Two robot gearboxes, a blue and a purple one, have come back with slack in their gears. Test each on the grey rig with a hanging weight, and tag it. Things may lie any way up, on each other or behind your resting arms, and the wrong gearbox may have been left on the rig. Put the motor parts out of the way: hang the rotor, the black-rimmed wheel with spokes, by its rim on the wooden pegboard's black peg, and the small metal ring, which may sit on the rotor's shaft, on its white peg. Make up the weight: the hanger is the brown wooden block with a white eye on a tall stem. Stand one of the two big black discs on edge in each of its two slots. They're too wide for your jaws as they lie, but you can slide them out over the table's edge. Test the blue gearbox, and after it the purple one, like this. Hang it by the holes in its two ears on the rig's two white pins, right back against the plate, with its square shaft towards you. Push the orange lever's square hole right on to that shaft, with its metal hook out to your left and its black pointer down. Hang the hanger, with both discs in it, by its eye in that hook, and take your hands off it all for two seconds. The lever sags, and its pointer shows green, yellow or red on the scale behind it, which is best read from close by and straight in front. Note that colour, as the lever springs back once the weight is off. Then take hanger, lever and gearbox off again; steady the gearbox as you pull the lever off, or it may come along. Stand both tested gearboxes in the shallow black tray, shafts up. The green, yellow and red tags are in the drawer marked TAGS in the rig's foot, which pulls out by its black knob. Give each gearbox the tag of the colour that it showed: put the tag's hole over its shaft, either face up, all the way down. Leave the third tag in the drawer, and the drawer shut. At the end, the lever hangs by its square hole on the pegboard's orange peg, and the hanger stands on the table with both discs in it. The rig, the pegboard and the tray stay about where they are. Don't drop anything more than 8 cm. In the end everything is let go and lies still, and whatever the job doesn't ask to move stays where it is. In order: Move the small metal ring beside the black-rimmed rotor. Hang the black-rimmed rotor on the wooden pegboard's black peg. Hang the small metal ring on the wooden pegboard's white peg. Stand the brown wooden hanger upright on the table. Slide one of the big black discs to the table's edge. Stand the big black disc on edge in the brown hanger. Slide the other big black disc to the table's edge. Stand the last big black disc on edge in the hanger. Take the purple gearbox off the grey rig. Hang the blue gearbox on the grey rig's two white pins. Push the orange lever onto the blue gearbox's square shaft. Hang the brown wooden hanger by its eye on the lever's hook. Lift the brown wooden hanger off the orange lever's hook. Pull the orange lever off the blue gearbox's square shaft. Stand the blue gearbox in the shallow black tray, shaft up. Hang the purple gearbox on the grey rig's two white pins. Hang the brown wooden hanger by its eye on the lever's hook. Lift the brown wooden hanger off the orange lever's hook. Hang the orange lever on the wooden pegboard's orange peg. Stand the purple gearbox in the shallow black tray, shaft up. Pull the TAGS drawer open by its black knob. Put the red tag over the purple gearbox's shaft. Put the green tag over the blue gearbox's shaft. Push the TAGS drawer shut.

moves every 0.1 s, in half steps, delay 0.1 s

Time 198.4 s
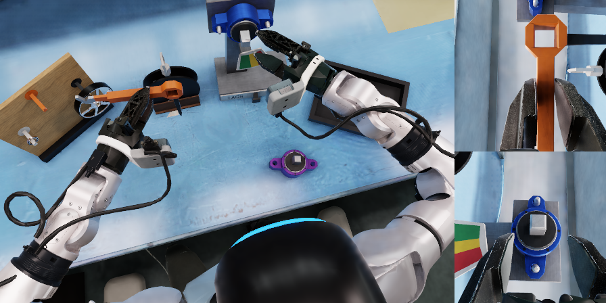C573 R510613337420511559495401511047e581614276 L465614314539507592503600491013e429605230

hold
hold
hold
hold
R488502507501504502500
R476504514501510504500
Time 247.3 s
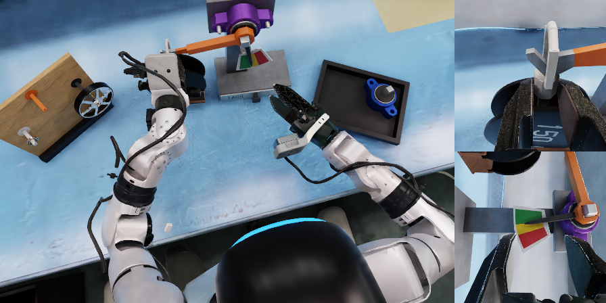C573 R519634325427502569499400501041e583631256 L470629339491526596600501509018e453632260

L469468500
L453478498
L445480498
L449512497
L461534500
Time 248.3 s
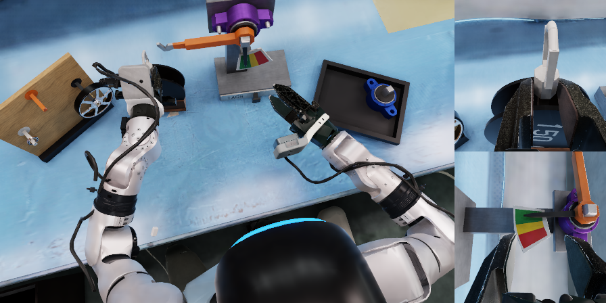C573 R519634325427502569499400501041e583631256 L458638337492527596600501508018e448633253

L492500506506498500490
L494496507506498500490
L495496505506496500490
L495502505506496500490
L495502505506498500490
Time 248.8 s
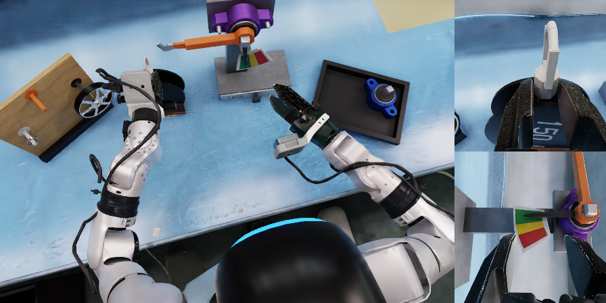C573 R519634325427502569499400501041e583631256 L457642338492528596600501508018e448634252

L495500505507498498490
L495498505506498500490
L495496503
L495496503
L495496503
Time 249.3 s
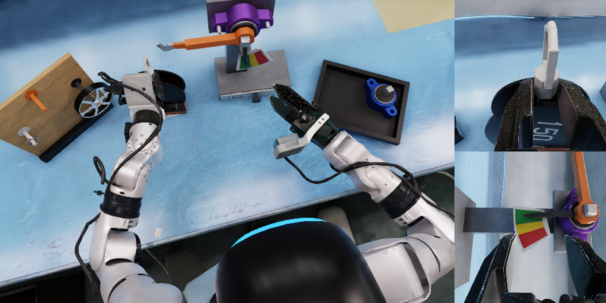C573 R519634325427502569499400501041e583631256 L457643338492525596600500508018e449635251

L495496503
L496496501
L496496501
L498496501
L498496501
L498496501
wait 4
L500498500500500500525
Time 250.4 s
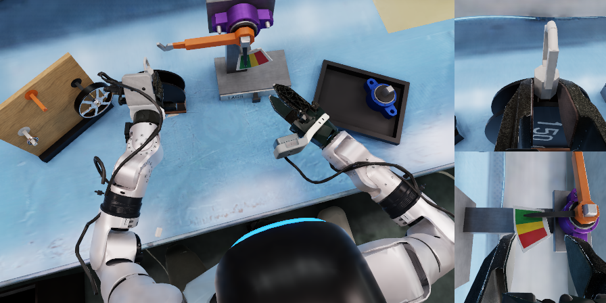C573 R519634325427502569499400501041e583631256 L457643338491525596600500509018e449635251

L500498500500500498525
L500502500500500500519
L503514497
L503514495
L503514497
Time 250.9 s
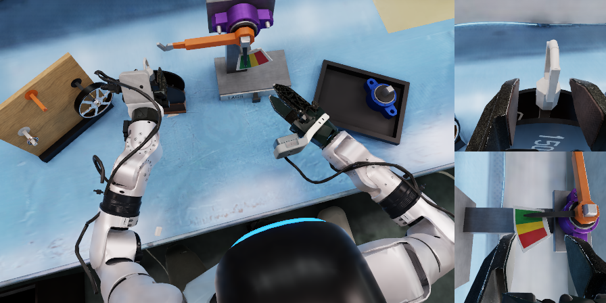C573 R519634325427502569499400501041e583630257 L457641339490522597599500510041e449635251

L503510497
R502480523501494496500 L504498476
R505462545501488494500 L508490453
R509456554500486494500 L510480445
R514450566496484493500 L523452436504506509500
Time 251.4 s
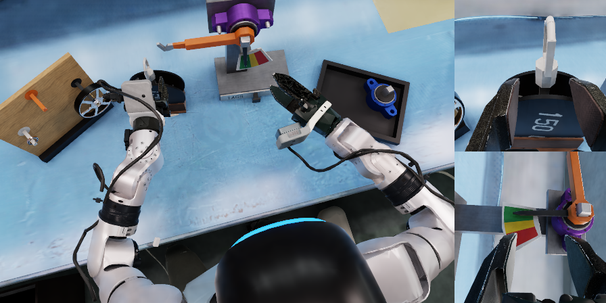C573 R519629329424502565496400499041e582627263 L457642333490524596599501510041e447636248

R515440576496480493500 L536434425505508520500
R520436584496478493500 L548424417507512529500
R522442582494478492500 L554424417506514533500
R520472553493486494500 L551434431507514537500
R515502520492494498500 L550444443507514539500
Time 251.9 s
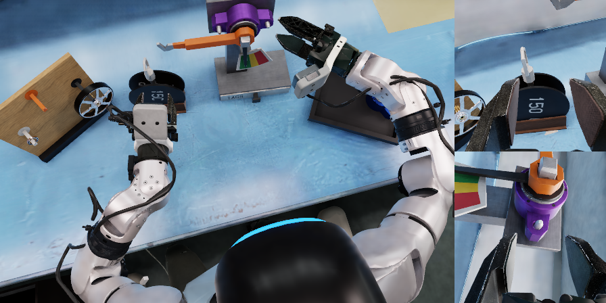C573 R520613347415506552490401495041e576617279 L465627317493518598598519504041e443634244

R510516501494500499500 L542458459504514540500
L539468469502514540500
R501494502 L536478480502512542500
R503492503 L537484485502512542500
R503492503 L535488491502512542500
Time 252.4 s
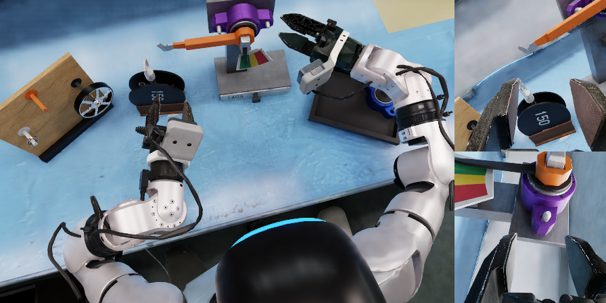C573 R521616348414510550488401499041e574616282 L475615310499508600588548497041e442627253

R501492502 L536490495500514539500e494444538
R501494502 L535492499500512539500e493438535
R502496500 L531496502500510539500
L530500506498510539500
L525496508500508539500
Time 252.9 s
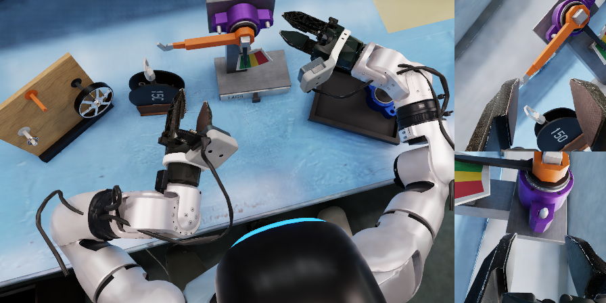C573 R521615348414509551489401498041e574615282 L484609309510503599568573491041e443614262

L525496515502510540500e509444523
L526500519502510540500e510446519
L521502532507508539500
L518508542507508539500
L511512561508506539500
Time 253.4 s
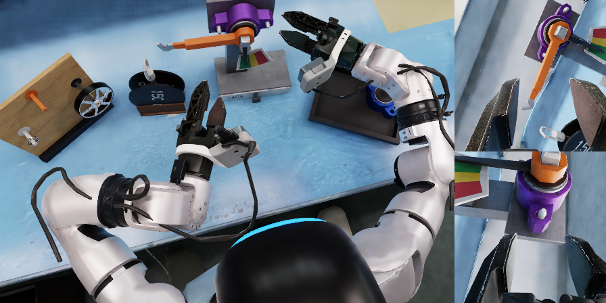C573 R521615348414509551489401498041e574615282 L492608312521504598541591488041e445604267

L505512569511504536500e500454500
L501510562510502525500e500456500
L499516553506502518500
L499518545505502514500
L495510542508500510500
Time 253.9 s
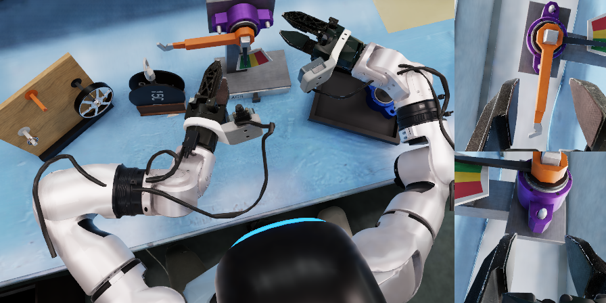C573 R521615348414509551489401498041e574615282 L494612322526505597518598490041e446598268

L494504538506500508500
L496500532506500508500
L497496528507500506500
L498496524507500506500
L498494524507500504500
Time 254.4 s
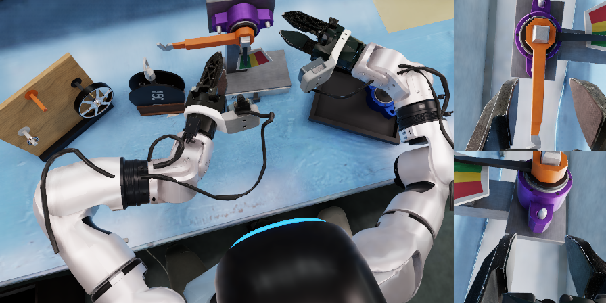C573 R521615348414509551489401498041e574615282 L494615328527506596511599491041e447596269

L498492524507500504500
L496492522505500503500
L496488515
L497486512
L496486509506498500500
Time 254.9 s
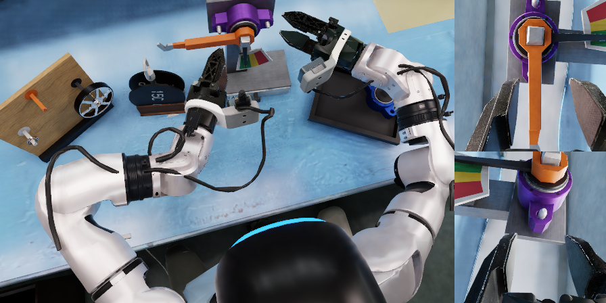C573 R521615348414509551489401498041e574615282 L495617331529507596508599491041e448596269

L493486511506496500500
L496486509506496500500
L496488507
L497490503
L498492501
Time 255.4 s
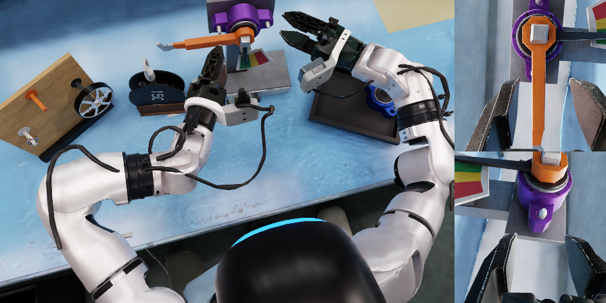C573 R521615348414509551489401498041e574615282 L494616332528505596508599492041e448596270

L500494502
hold
hold
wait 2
R488500505 L503502513496498499500
R479498509 L504502526494494500500
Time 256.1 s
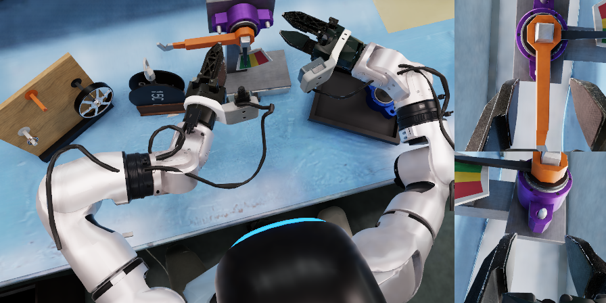C573 R521615348414509551489401498041e574615282 L494615332527504596508599494041e448596270

R472500513 L504504532494494500500
R473508516 L503506530
R476508514 L502508525
R481506512 L503506521
R485504509 L502504515
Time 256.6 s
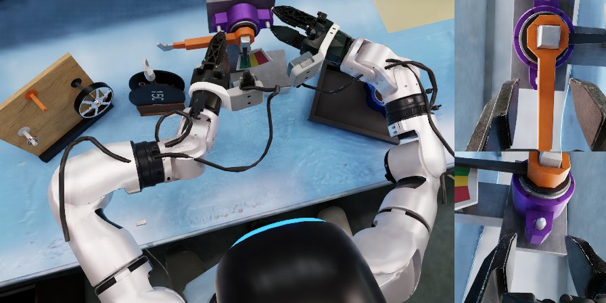C573 R516614350414508551490401498041e571616285 L495615338524506597509599491041e452596272

R488504507 L501504511
R491504504 L503502505
R492504500
R492502498500498498476 L502502500500502500460
R492500498500498500476 L500504500500500500460
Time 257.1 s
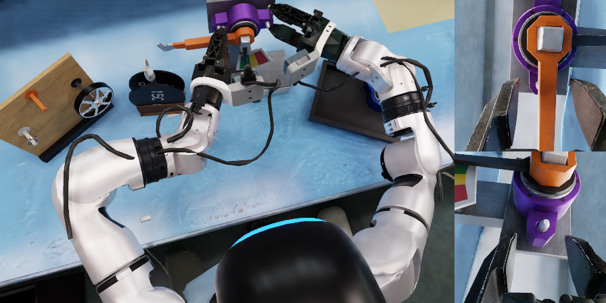C573 R515615352415509551489401498036e569616286 L495615340524506597509599492034e453596273

R492502498500498500487 L500504500500500500474
R492498498500498500495 L498502500500500500487
R492498498500498500495 L498502500500500500487
R493498496500496500495 L500502500500500500487
R495498497500498500505 L498500500499500504490
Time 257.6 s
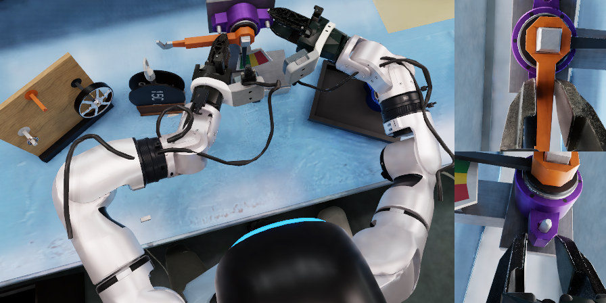C573 R515615352415509552489401499023e569616286 L496615340524506597509599492014e453596273

R495498497 L498500500499500506490
R495498497 L499500498498498510490
R495500495 L499498498498498510490
R497500495 L501498490498498508490
R497498495 L503500482
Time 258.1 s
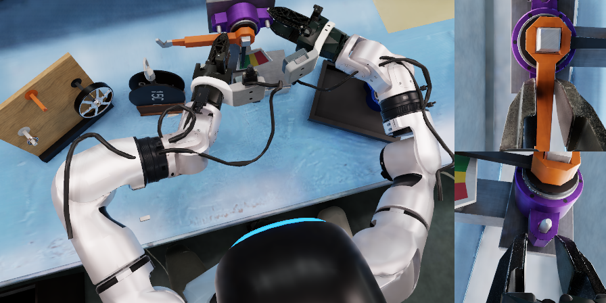C573 R515615352415509552488401499023e569616286 L496615340524508597504600491014e453595273

R497500497 L502500476
R497500497 L503498474
R497500497 L502498476
R497500497 L503498480
L502500484
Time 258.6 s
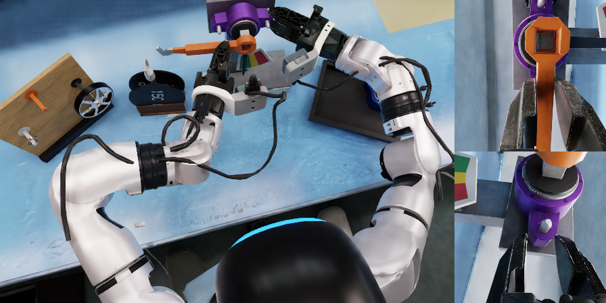C573 R515615352415509552488401499023e569616286 L496614335523508597502600491014e453594272

L502500484
L503498482
L501498482
L501498488
L500500494
